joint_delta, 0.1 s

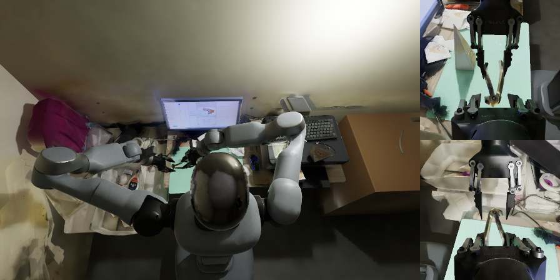R joints 21 72 -84 101 69 -28 -14, 339 165 216, -7 61 -79, 99 12 0, 39. L joints 110 29 -30 -114 -58 -3 29, 332 209 212, 7 -58 -81, -99 -13 1, 52. Camera -149 26 1406, 47 -2 -88, -4 -100 0

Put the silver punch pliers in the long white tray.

R500500500500500500500484 L501500499500500501500499
